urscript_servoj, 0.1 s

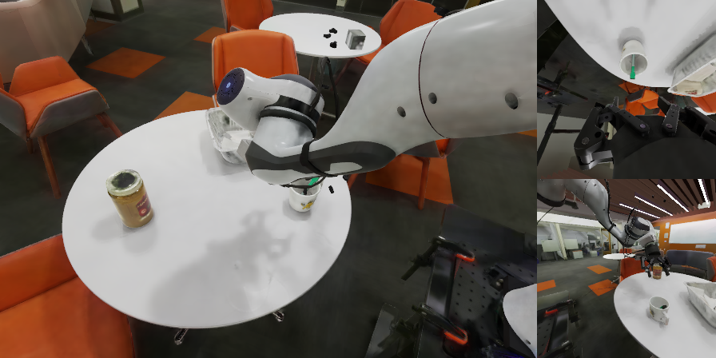R joints 47 51 -52 -99 0 116 114, 587 -94 217, -28 -61 -74, 91 -41 -1, 86. Camera 410 472 707, 31 -63 -71, -86 -51 7
servoj([0.8275, 0.8949, -0.9027, -1.7283, -0.0019, 2.0236, 1.9935])
rq_move(2)

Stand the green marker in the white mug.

servoj([0.8286, 0.8960, -0.9030, -1.7311, -0.0014, 2.0269, 2.0012])
rq_move(0)
